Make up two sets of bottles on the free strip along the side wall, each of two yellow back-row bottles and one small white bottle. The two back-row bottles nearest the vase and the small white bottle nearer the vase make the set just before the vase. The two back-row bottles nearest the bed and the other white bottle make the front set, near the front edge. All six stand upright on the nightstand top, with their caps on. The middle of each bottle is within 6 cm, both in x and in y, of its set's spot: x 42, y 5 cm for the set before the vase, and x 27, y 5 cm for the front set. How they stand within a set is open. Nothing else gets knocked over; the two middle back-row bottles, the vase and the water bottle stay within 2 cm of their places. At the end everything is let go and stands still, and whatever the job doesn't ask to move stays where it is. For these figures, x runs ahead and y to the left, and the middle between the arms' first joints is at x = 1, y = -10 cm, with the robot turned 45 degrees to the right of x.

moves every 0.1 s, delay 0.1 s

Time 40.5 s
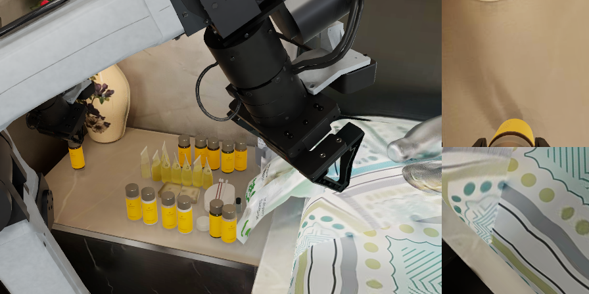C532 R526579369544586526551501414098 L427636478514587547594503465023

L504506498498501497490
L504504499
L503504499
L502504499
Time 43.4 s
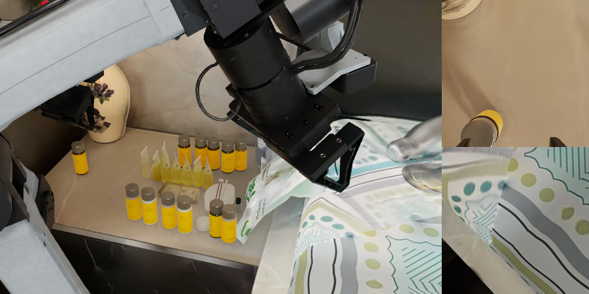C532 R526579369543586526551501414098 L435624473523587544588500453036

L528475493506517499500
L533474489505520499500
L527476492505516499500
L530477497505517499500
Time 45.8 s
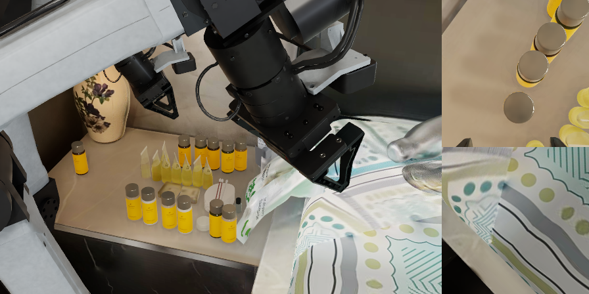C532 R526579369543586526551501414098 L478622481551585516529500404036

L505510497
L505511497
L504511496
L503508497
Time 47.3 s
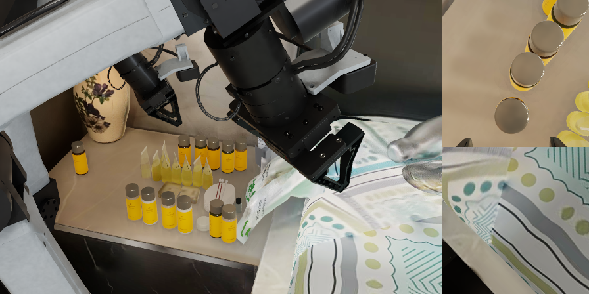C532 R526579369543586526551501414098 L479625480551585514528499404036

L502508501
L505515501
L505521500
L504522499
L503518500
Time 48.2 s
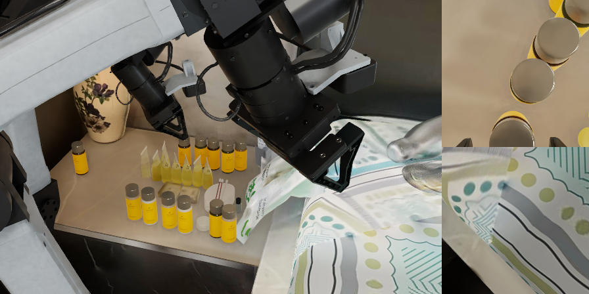C532 R526579369543586526551501414098 L482634481551585514528499404036

L501508500
L501510500
L501510499
L500507499
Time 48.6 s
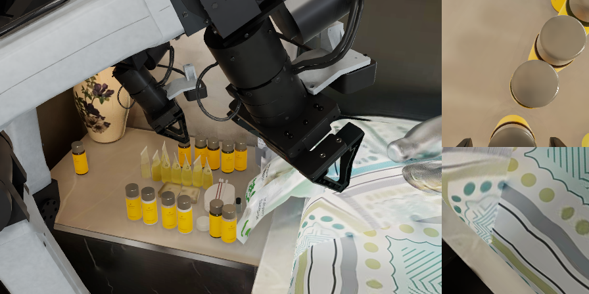C532 R526579369543586526551501414098 L483636481551585515528499404036

L500504499
hold
hold
hold
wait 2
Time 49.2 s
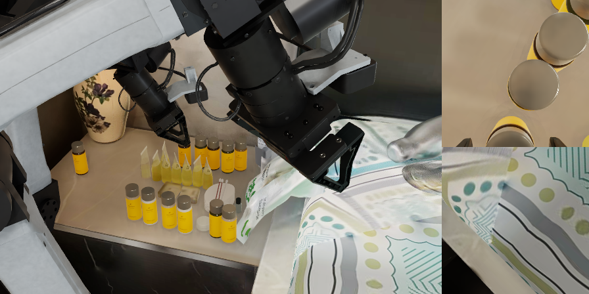C532 R526579369543586526551501414098 L483638481550585514529499404036

hold
hold
hold
hold
L500500500501500500477
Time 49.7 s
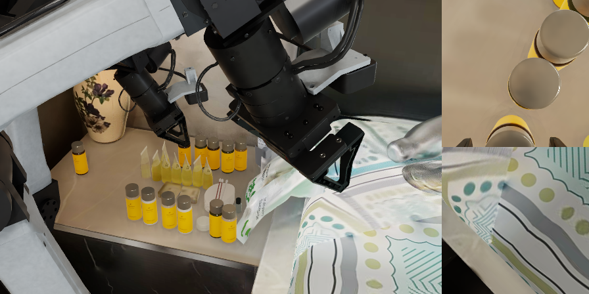C532 R526579369543586526551501414098 L483638481550586514529499404036

L500500500501500500477
L500499500500500500489
L499499500500500500491
L499499500500500500491
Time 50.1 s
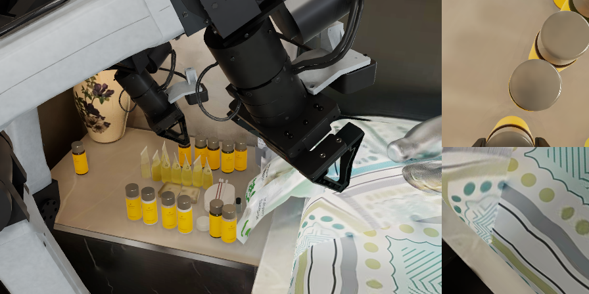C532 R526579369543586526551501414098 L483638481550585515529500404023

L499499500500500500491
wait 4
L501493503501500499490
L502487505503500498490
L504478508504500497490
L505470510506500496490
L505462510507499496490
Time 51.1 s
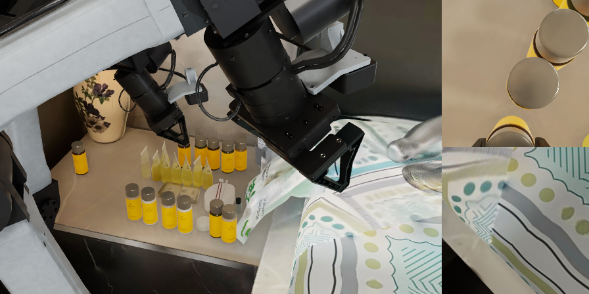C532 R526579369543586526551501414098 L483638481549586514529499404023

L505454511507498496490
L505449510507496496490
L505449510507494495490
L505443508507490495490
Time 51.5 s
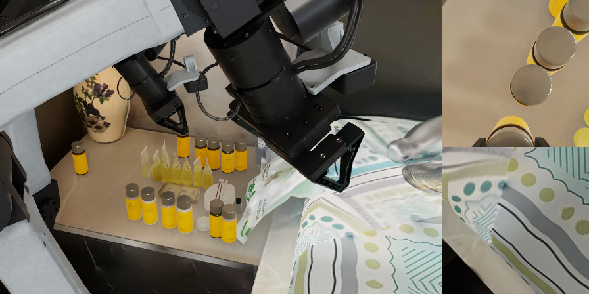C532 R526579369543586526551501414098 L483630481549586516531500405023

L504437506506487496490
L491446500504485497490
L477460496503484498490
L478474497502488499490
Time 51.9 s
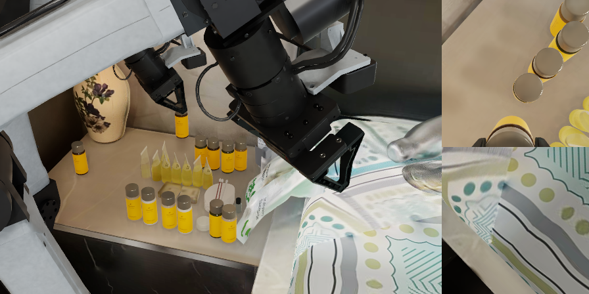C532 R526579369543586526551501414098 L481618480547585521541500409023

L473483495502490499490
L466491489502491499490
L459492484502492498490
L471490489503494498490
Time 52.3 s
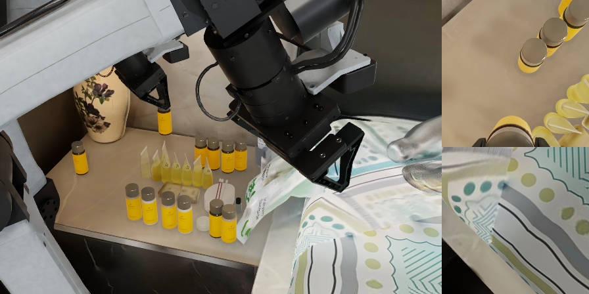C532 R526579369543586526551501414098 L472615476545586525551499414023

L473494496504495498490
L469502499503495498490
L461506500504494498490
L475500500504497497490
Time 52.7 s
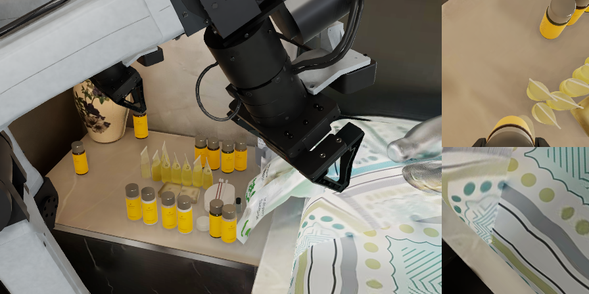C532 R526579369543586526551501414098 L460616475541586530560499420023

L480503505504499497490
L479509510503498497490
L472516512501497498490
L482511508
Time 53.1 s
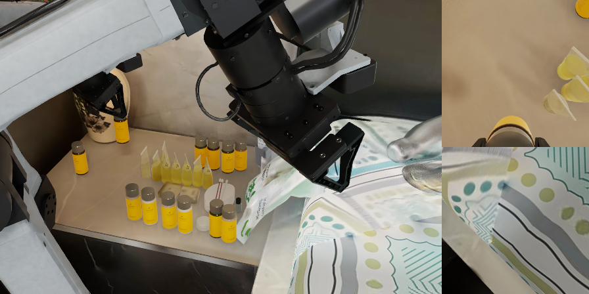C532 R526579369543586526551501414098 L450620477539585534566500425023

L483514509501501498490
L482515511503501498490
L479518511502500498490
L486513507
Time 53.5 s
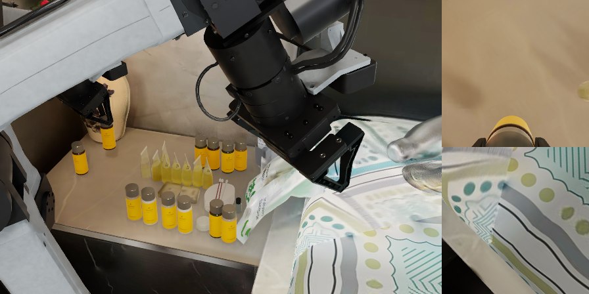C532 R526579369543586526551501414098 L442627481538586536569500428023

L494512504502502498490
L499512503502502498490
L499513502
L499511502
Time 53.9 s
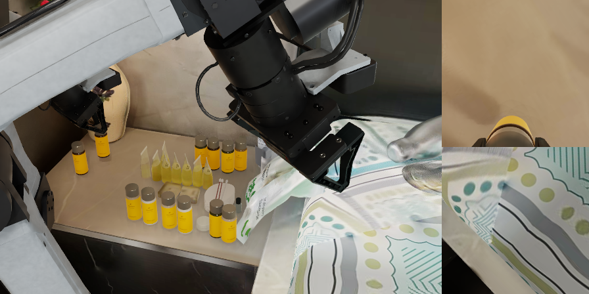C532 R526579369543586526551501414098 L439631482537586536569500428023

L499508502
L500504501502501498490
L501504501
L502504502501501499490
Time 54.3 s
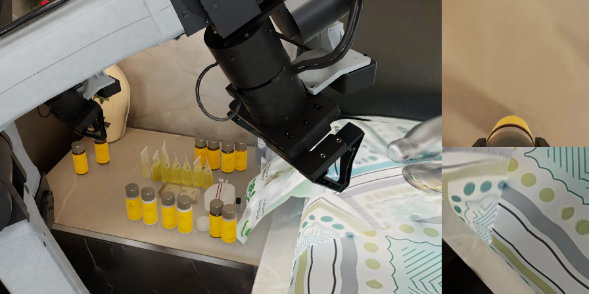C532 R526579369543586526551501414098 L439636482537586536570500428023

L502505502
L502506501
L501504501
hold
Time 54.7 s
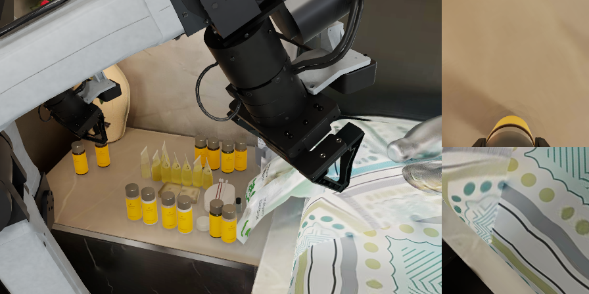C532 R526579369543586526551501414098 L439638482537586536570500428023

hold
hold
L500499501501500499515
L501500501501500499515
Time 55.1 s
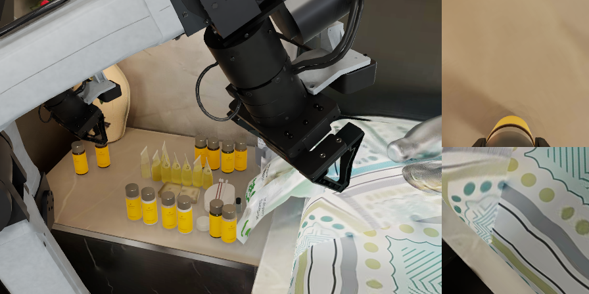C532 R526579369543586526551501414098 L439638482537586536570500428025

L501499500501500499511
hold
hold
L501498500
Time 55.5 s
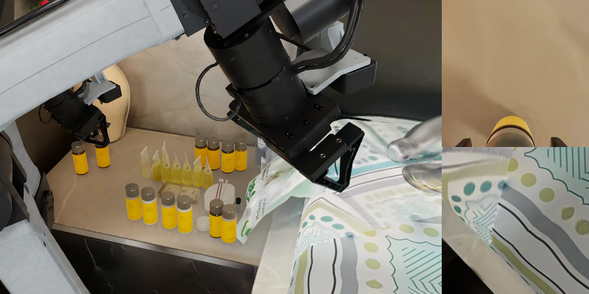C532 R526579369543586526551501414098 L439638482537586536570500428037

L499491504503500499500
L498483507505500499500
L493467503506501499500
L487450500508501499500
L501445498510506500500
L517451495510511501500
L524463490507512502500
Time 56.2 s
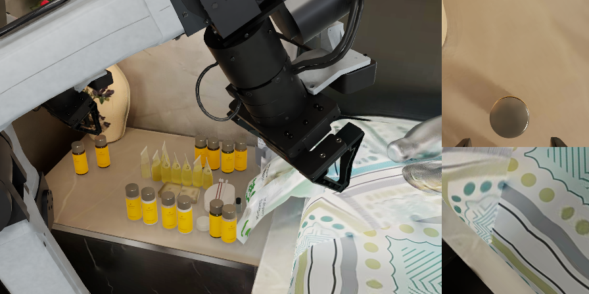C532 R526579369543586526551501414098 L437629479538585536569500428037

L531469488506516501500
L534470488506519500500
L527474493506516499500
L530477493504518499500
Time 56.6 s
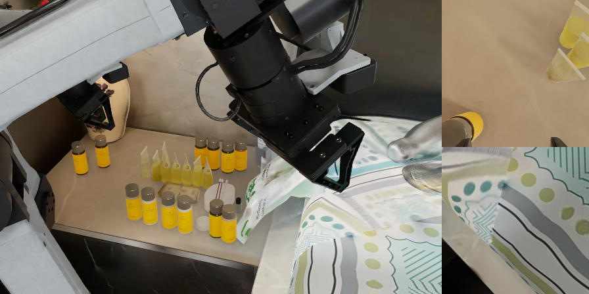C532 R526579369543586526551501414098 L446623473543585530557501418037

L535479490502520500500
L529482494503517500500
L530483496503517500500
L534482495503519500500
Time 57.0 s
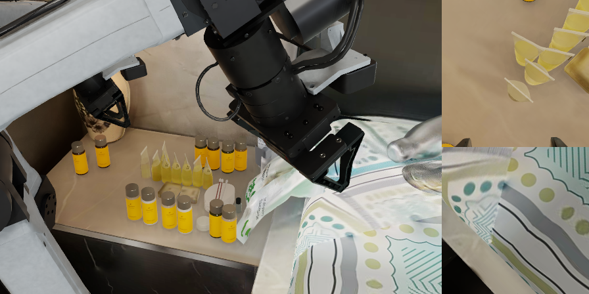C532 R526579369543586526551501414098 L456619469547586522542500409037

L531482497503516499500
L533483500503517499500
L538483501503519499500
L533484502503517499500
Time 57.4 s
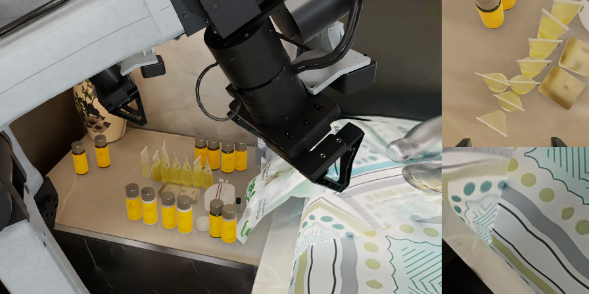C532 R526579369543586526551501414098 L466617467549586513525500403037

L534485504503518499500
L537485508503520499500
L533486508503518499500
L533488510503519499500
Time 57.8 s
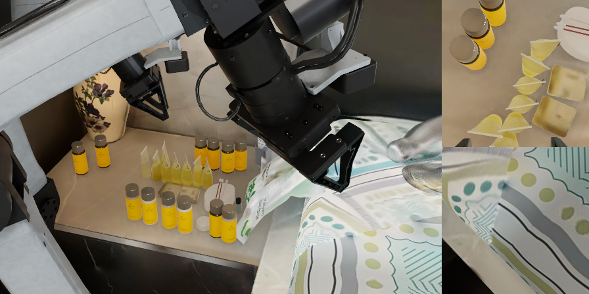C532 R526579369543586526551501414098 L476615468550587503507500400037

L537487513503521499500
L533489512504518498500
L534492513504518498500
L536491514503519498500
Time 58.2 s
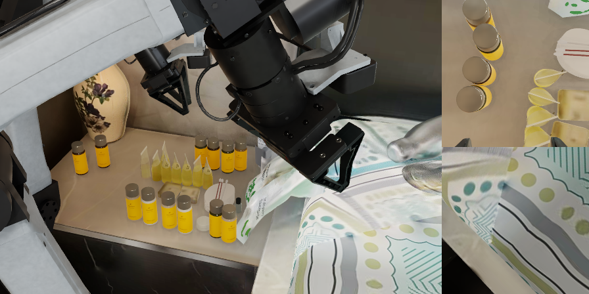C532 R526579369543586526551501414098 L486614472548587495490500401037

L536491514503519497500
L534501512502515498500
L532506509502512498500
L529508507501509499500
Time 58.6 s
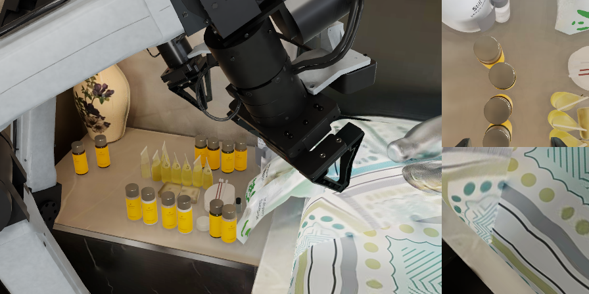C532 R526579369543586526551501414098 L496615476547588488475500403037

L520510503500506499500
L512510501501504499500
L508509500501503499500
L505512497
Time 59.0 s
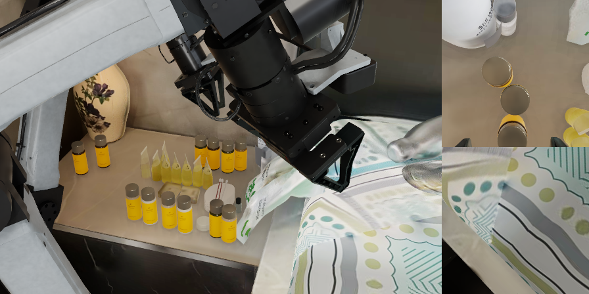C532 R526579369543586526551501414098 L501619478546588486471500404037

L503514495
L503511495
L503510495
L505510496
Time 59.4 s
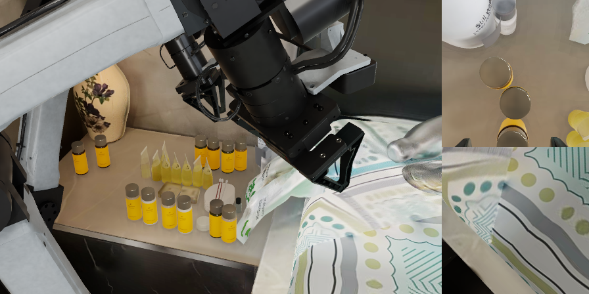C532 R526579369543586526551501414098 L501622478546588486470500404037

L504512496
L504512496
L503509496
L503507496
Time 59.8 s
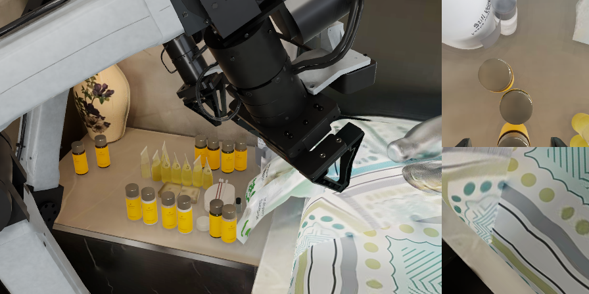C532 R526579369543586526551501414098 L502625477546588486470500405037

L503505497
L503504497
L503504497
L503504497
L503504497
L503504497
L503503497
L502501499
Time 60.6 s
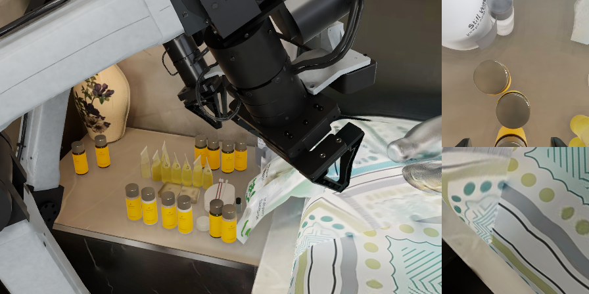C532 R526579369543586526551501414098 L502626477545588485469499405037

L501500499
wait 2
L502507499
L504514499
L504519497
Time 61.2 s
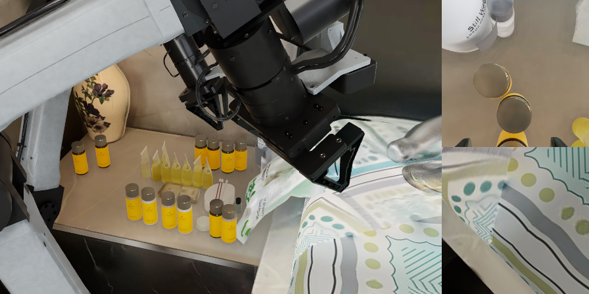C532 R526579369543586526551501414098 L503627477546588485469500405037

L503520496
L503517497
L502514498
L502512498
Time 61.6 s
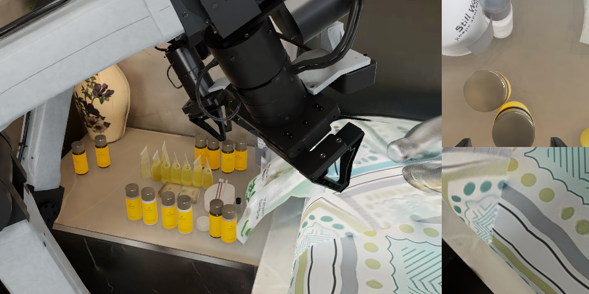C532 R526579369543586526551501414098 L504633476546588485467500405037

L501508498
L500508498
L501508499
L501509499
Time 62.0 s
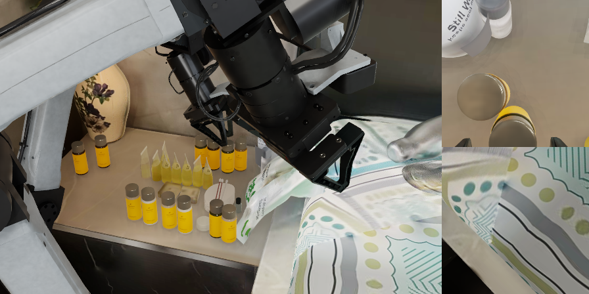C532 R526579369543586526551501414098 L505635476546588484467500406037

L501509499
L500506499
L500504499
L500502499
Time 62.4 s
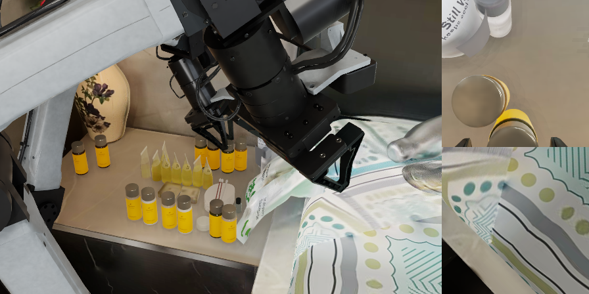C532 R526579369543586526551501414098 L505638476546588484467500406037

hold
L499502499
hold
hold
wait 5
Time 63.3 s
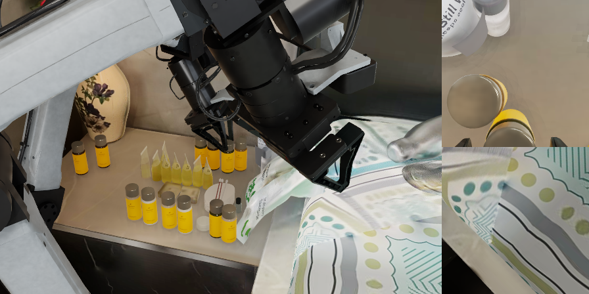C532 R526579369543586526551501414098 L505638475545588484468499405037

L500500500500500500476
L500500501500500500476
L500500501500500500489
L500500500500500500492
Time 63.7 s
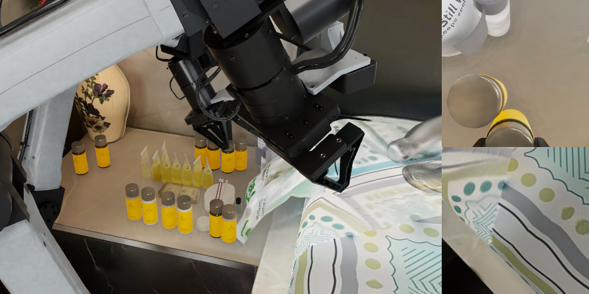C532 R526579369543586526551501414098 L505638475546588484468499405022

L500500500500500500492
L500500501500500500492
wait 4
L502493503502500499490
L504487505503500498490
L505479507504500497490
L506470509506500496490
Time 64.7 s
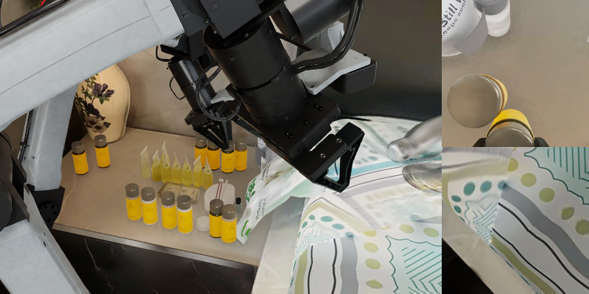C532 R526579369543586526551501414098 L505638475545588484468499405022

L506462508506500495490
L504457506506500496490
L502452505506500496490
L502448505507500495490
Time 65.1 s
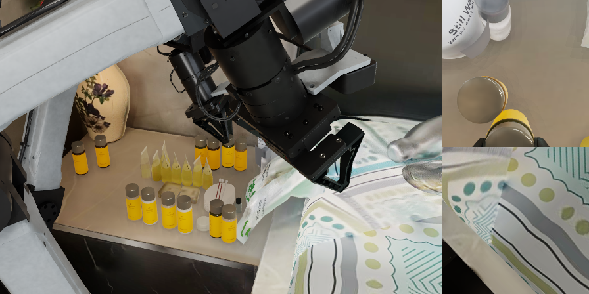C532 R526579369543586526551501414098 L505634476545588483468498405022

L502442504507494494490
L501439503507488494490
L498446500504482496490
L495455497502478499490
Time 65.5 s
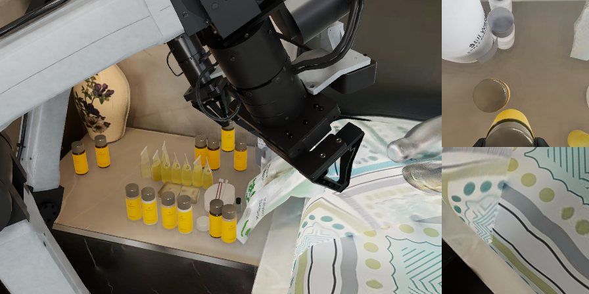C532 R526579369543586526551501414098 L505623475547587487474500403022

L488463499501474499490
L481468500501472500490
L472474501502471499490
L468478502502471499490
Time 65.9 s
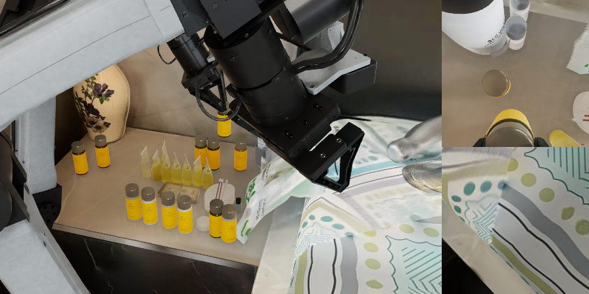C532 R526579369543586526551501414098 L502615474549587498497500400022

L464483500502471500490
L462485501502470500490
L460487501502470500490
L459488501502470499490
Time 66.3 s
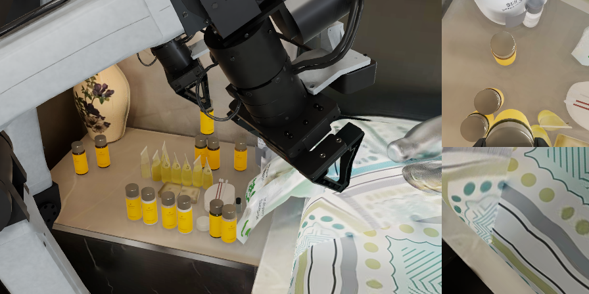C532 R526579369543586526551501414098 L495612472548587509519499402022

L458490501503470499490
L457492500503470499490
L455493500503470500490
L454494500503469500490
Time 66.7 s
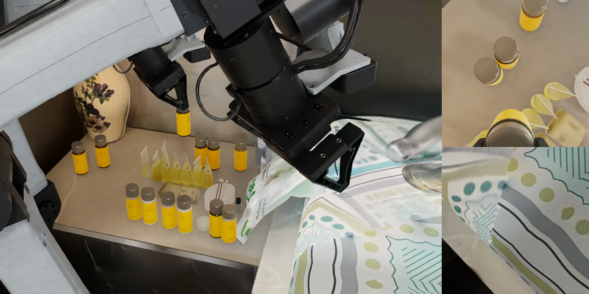C532 R526579369543586526551501414098 L482612470543588522548499412022

L453496499503469500490
L451498497502470501490
L451500497502470501490
L450501497503470501490
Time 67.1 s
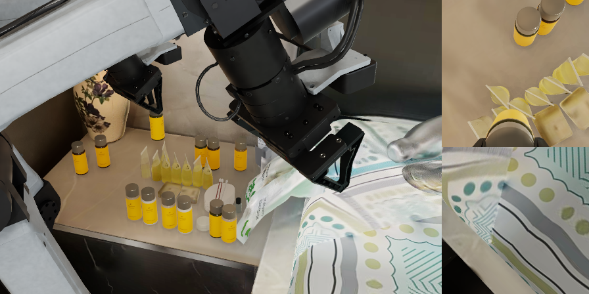C532 R526579369543586526551501414098 L469613468535588532571498429022

L449503497503470501490
L449504496503470501490
L449506495503471501490
L449507494502471502490
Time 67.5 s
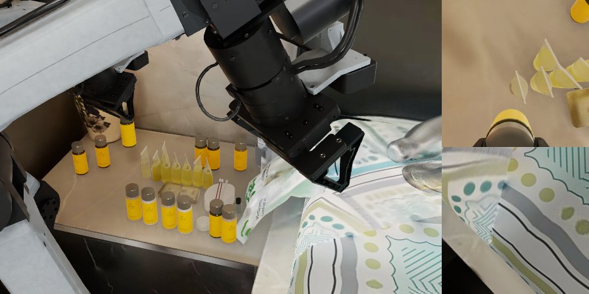C532 R526579369543586526551501414098 L455616466524588541588498452022

L462503497502479502490
L463504497503480502490
L459507496503478502490
L465505496503482502490
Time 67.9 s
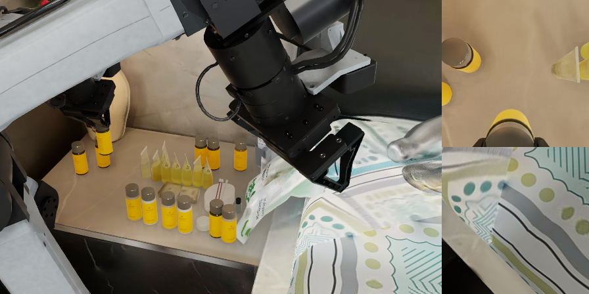C532 R526579369543586526551501414098 L443619464514588544596498473022

L464505497504483502490
L461509496504484502490
L458510495504485501490
L459512495503489502490
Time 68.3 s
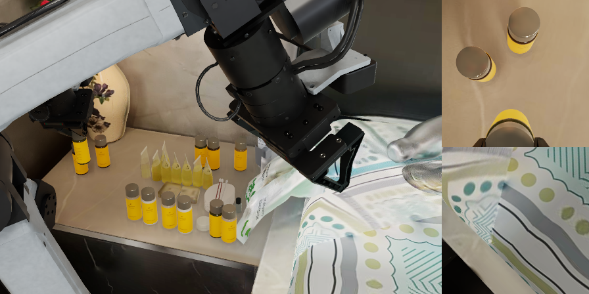C532 R526579369543586526551501414098 L431623463505588547600498493022

L463513495503493502490
L469513494503496502490
L479508496503500502490
L489509498502502502490
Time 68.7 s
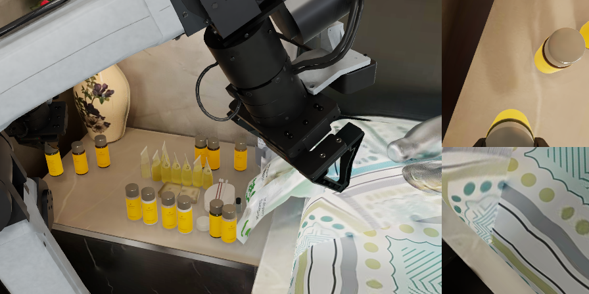C532 R526579369543586526551501414098 L419629461498588548600499507022

L494511500502502502490
L495513499
L495510499501500502490
L495508499
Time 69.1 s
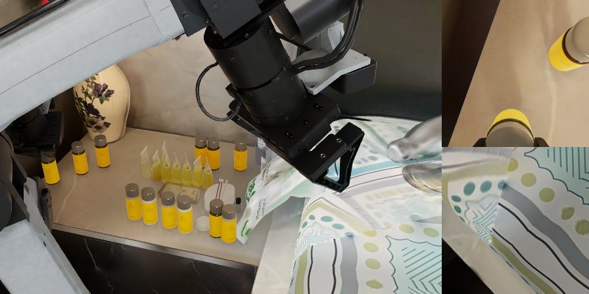C532 R526579369543586526551501414098 L417634461498588548600499506022

L495503500
L495503499
L496503500502500501490
L497505500
